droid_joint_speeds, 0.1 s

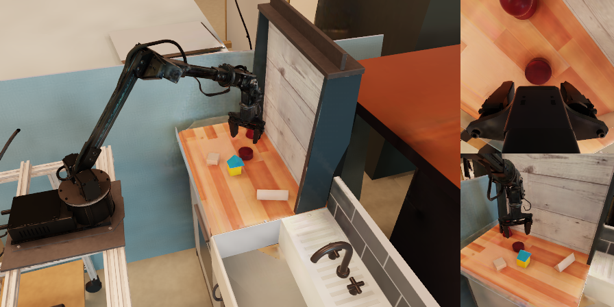R joints 24 41 -15 1 64 -25, 384 167 72, -1 -1 -100, 75 -66 0, 55. Camera 131 -605 701, 20 73 -65, 96 -26 0

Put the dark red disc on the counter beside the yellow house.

[0.01, -0.02, -0.05, 0.00, 0.13, 0.02, 0.00]
